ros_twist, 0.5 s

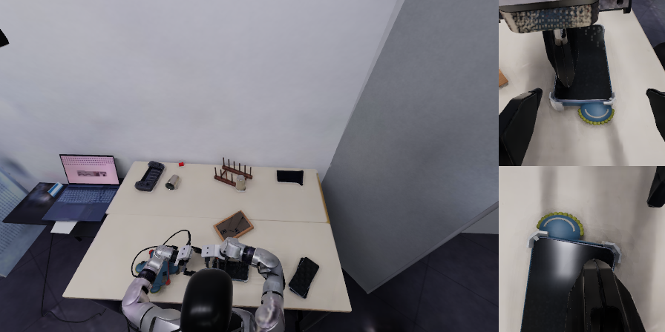R 276 52 45, -4 41 -91, 100 7 -1, 0. L 256 106 83, -10 -91 -41, -99 11 0, 82. Camera -101 -68 1036, 70 -3 -71, -2 -100 2

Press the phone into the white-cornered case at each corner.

right_twist: {linear: {x: 0.003, y: -0.005, z: -0.033}, angular: {x: -0.03, y: 0.00, z: -0.02}}
right_gripper: {position: 0.000}
left_twist: {linear: {x: 0.000, y: 0.000, z: 0.000}, angular: {x: 0.00, y: 0.00, z: 0.00}}
left_gripper: {position: 0.083}
